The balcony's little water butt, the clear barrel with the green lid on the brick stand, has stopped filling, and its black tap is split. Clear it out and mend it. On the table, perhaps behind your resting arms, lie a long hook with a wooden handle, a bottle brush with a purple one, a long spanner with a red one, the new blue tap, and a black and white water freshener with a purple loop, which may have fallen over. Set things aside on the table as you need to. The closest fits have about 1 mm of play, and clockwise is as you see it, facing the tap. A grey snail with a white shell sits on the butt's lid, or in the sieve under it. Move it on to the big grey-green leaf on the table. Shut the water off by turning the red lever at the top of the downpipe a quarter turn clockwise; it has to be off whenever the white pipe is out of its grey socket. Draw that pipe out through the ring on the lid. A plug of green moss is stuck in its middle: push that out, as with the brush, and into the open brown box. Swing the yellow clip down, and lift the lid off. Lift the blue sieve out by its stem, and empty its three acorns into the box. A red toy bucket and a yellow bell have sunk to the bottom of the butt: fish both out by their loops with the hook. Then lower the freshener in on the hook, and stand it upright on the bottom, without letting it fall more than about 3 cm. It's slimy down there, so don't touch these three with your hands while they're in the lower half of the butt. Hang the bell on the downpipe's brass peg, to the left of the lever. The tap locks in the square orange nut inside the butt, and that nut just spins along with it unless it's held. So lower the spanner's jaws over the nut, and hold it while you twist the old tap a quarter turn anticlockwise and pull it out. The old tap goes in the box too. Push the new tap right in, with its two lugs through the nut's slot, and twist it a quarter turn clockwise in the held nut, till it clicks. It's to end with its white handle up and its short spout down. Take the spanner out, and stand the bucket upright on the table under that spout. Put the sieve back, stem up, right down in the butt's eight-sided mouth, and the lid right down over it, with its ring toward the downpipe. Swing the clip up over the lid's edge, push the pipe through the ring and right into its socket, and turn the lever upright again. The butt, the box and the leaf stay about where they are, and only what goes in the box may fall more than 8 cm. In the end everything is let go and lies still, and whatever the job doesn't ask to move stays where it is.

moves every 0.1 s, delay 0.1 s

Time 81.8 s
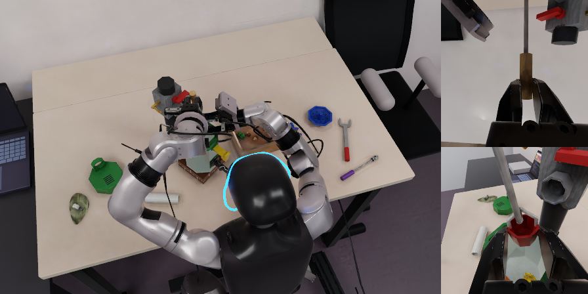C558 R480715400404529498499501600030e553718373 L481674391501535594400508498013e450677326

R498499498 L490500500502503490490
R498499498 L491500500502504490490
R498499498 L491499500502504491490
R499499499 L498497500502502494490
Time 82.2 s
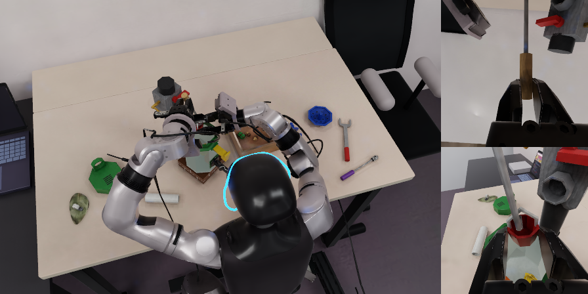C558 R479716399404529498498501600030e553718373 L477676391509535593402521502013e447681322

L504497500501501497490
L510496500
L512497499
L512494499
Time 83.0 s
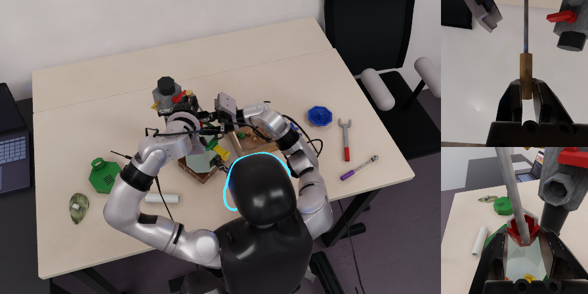C558 R479715399404529498498501600030e553718373 L481673391511533594403524503013e448679324

L500480500499499505490
L494483499499498509490
L489487499499497513490
L488493500499497512490
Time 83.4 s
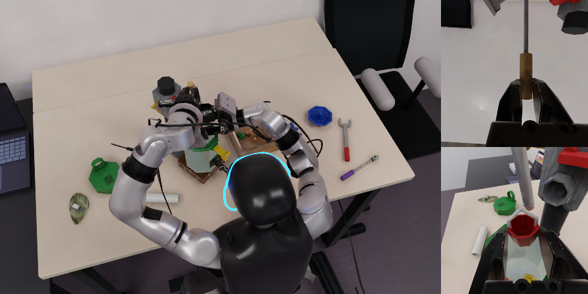C558 R479715399404529498498500600030e553718373 L481666391508533594401517502013e451675326

L490496500499497510490
R506497500500500503490 L492499501500498506490
R513494500500501505490 L496499501500499503490
R532491500502503511490
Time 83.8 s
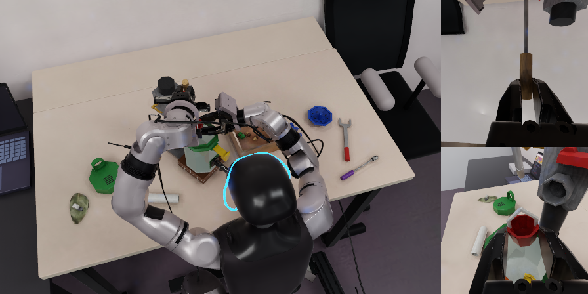C558 R480715399404528499499500600030e554719372 L478664391503535594400508500013e453673326

R546488498504504515490
R552506494505508512490
R550522490504510508490
R539543487502514501490
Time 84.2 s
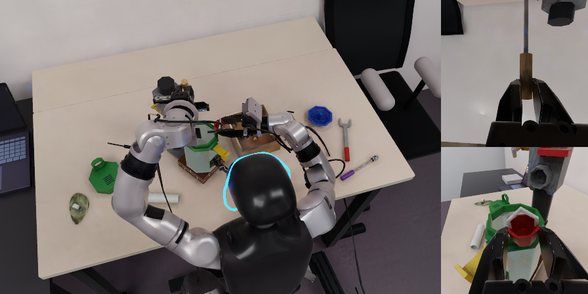C558 R497718399402516507507499600030e566727364 L478664391502535594400507500013e453673326

R530551488500516498490
R521557487499518495490
R518560486497520493490
R508556485497520494490
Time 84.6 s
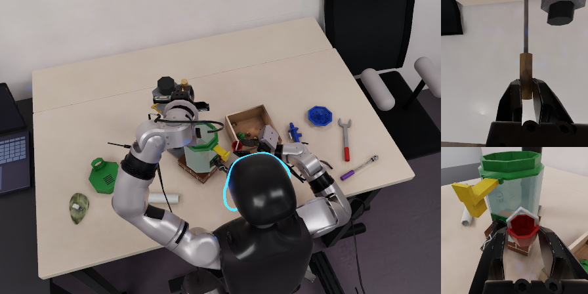C558 R508739395406521527528501596030e575737346 L478664391502535594400507499013e453673326

R501552485497521495490
R493539492498521497490
R489530497499521498490
R489519498500515499490
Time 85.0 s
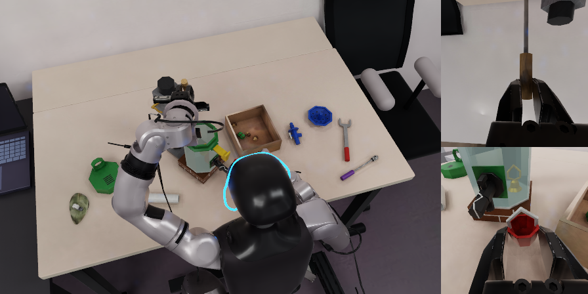C558 R508755392418526551553502585030e573743332 L478664391502535594400507499013e453673326

R493515496499510499490
R497511495498504499490
R498507494
R500506493
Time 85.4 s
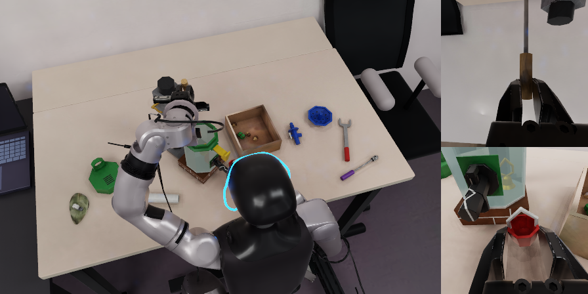C558 R506758393425526560563501578030e568746329 L478664391502535594400507499013e453673326

R499505493
R499505493
R499505494
R499505494
R499505493
R499505494
R499505494
R499505493
R499505493
R499504494
R499505494
R499505494
R499505493
R499505494
R499504494
R499505493
R499505493
R499505494
R499504493
R499505493
R499504494
R499504493
R493509489496499500490 L503507500500500501490
R488513484494499501490 L506513501499501501490
R482516482492500502490 L513529502498502503490
R479517483491500503490 L516539503498503505490
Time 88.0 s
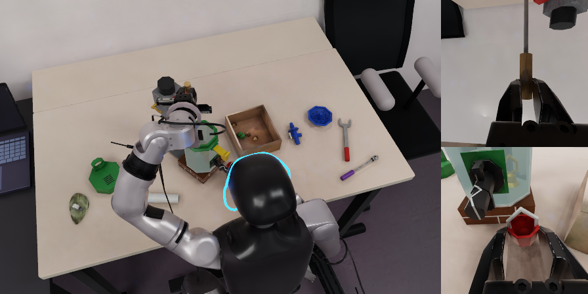C558 R504760391425527560563504578030e566746329 L479668392502536593400505501013e452674327

R477514485493500502490 L517543501499503505490
R477512486496499500490 L515539500500502504490
R484510488497499499490 L508536499
R491509490 L503535500
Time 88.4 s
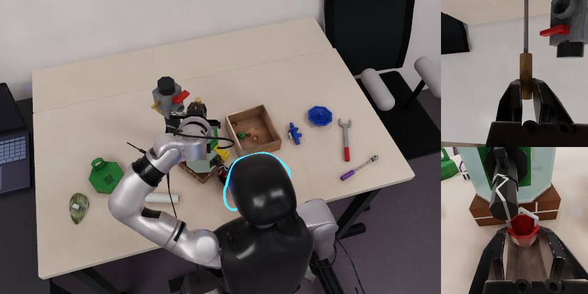C558 R497763389425528559564509576030e562748328 L484683392503540592400500503013e449680328

R495506492 L501533502502500498490
R496504492 L504530505503501496490
R497504492498498500516 L505527507503501493490
R497504492498498501516 L506525509503501492490
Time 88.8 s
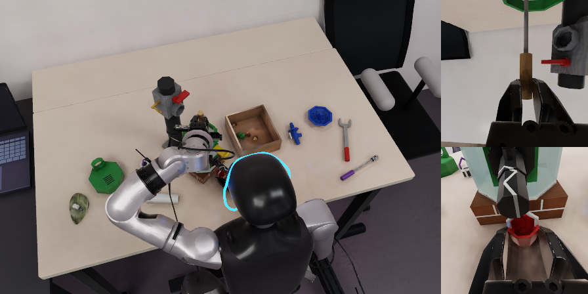C558 R496764388425529560564509576031e561748328 L485697393504540591400502504013e446686328

R497504492498499500513 L505521508503501494490
R497504492 L505519507503501496490
R497504492 L503516505502501498490e498517505
R497503492 L503515504e499516505
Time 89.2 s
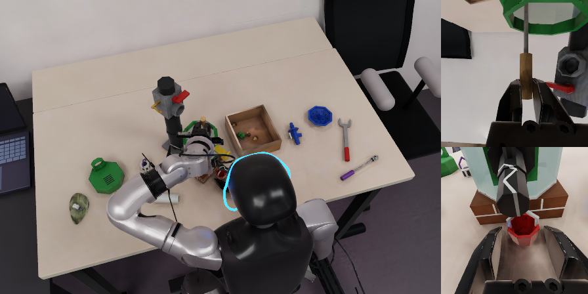C558 R496764388425529559564509576044e561748328 L486707396508540591401509504013e445692329

R502501489 L503510503503500499490
R506499485 L502508503504500500490
R512494480498497501515 L502508503
R516492478499497502515 L501508502
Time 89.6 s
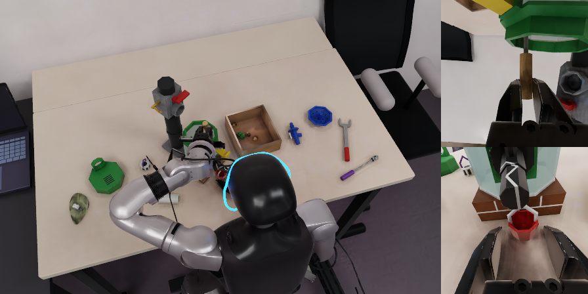C558 R498764387425530560564508576048e563747327 L487713397508539592401510505013e445696331

R512486483501486504508 L502503501
R506481490503476507500
R507476496504466507500 L501497500
R511476496503462507500 L500497499
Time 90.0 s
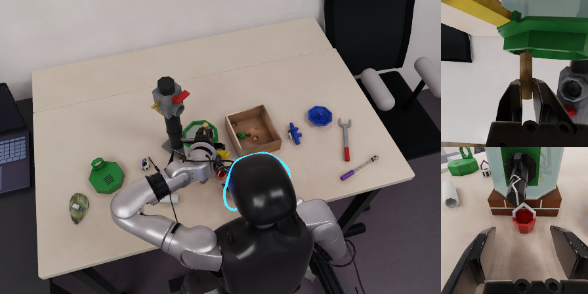C558 R502758383414525544547506588059e571744329 L488715397508539592401509504013e445698332

R515471503502462506500 L501497499
R516467510501463506500 L500497499
R511471525496472504500 L500497500
R506478536490480502500 L500497500
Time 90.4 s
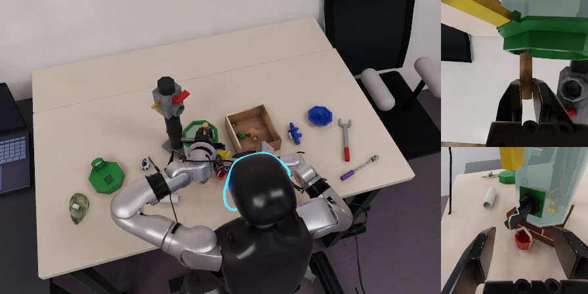C558 R505746387402518501501501600059e574737347 L487715397508539592401509504013e445698332

R500489538486491499500 L500497500
R497499535485497496500 L501497499
R496506526486500495500 L501497499
R497507522489502495500 L501497499
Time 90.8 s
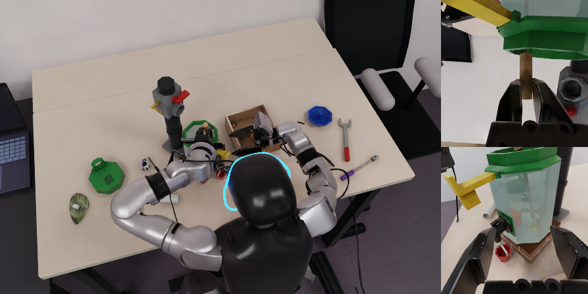C558 R503739400403517485487511599059e566729363 L488715397508539592401509505013e445698332

R499508513492502496500 L500497500
R499506508494502497500 L500497500
R500505503496501498500 L500497500
R500503501 L500497500
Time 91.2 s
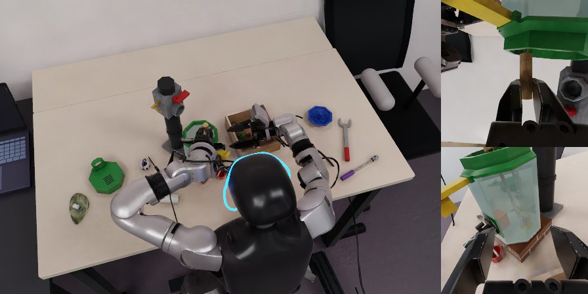C558 R502740406403520486490519598059e561725368 L488715397508539592401509505013e445698332

R500502499 L500497500
R500502499 L500497499
R500502498 L500497499
R500502498 L500497499
L500497500
L500497500
R500501499 L500498500
L501498500
L501498500
L501497500
L500498500
L501498500
L501498500
L501497500
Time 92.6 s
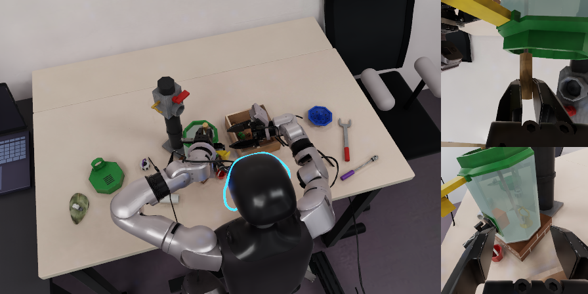C558 R502740406403520486490521597059e560725368 L487715397508538592401510505013e445698332

L500498500
L501498500
L501498500
L500498500
L501497500
L501498500
L501498500
L501498500
L501498500
R500499499500500500482 L500498499501501499490
R500497499500500501482 L499498499501502499490
R498481496502501502491 L497498499
R496467494503502503500 L495498500
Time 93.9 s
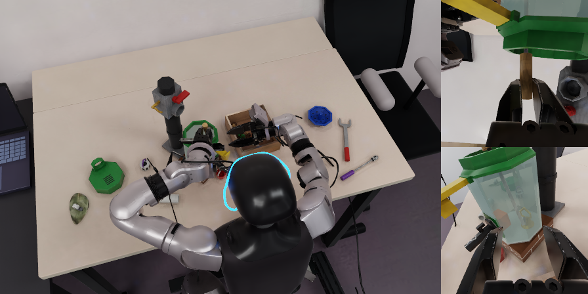C558 R502740405403520485490521597042e561725368 L487715397509538592401510506013e445698331

R493452489506502504500 L493499500
R491445486507502504500 L492499500
R487451486509505502500 L492499501
R483458488510507501500 L491498501
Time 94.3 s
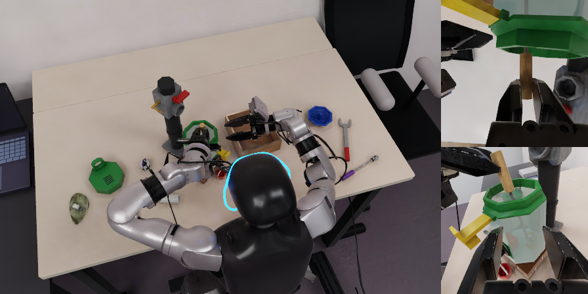C558 R500724402402517489492514599042e565724368 L485715397510538592401510507013e444697328

R482469491510508500500 L492498501
R484477494509508500500 L492499501
R489486497506506500500 L495499501
R494490499505505500500 L497499500
